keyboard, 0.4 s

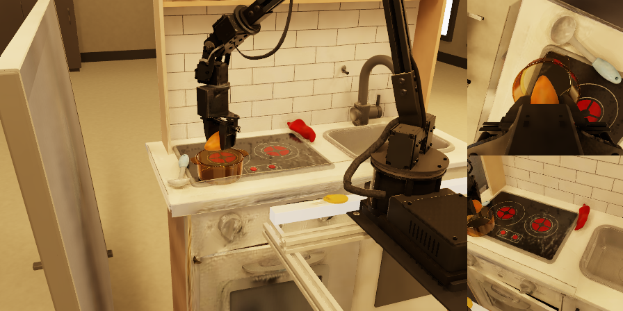R -22 297 753, 1 100 -1, -63 2 78, 28. Camera 442, 0 40 92, 100 -1 0

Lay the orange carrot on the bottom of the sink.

> d6 f2 w2 k1 e1 x11
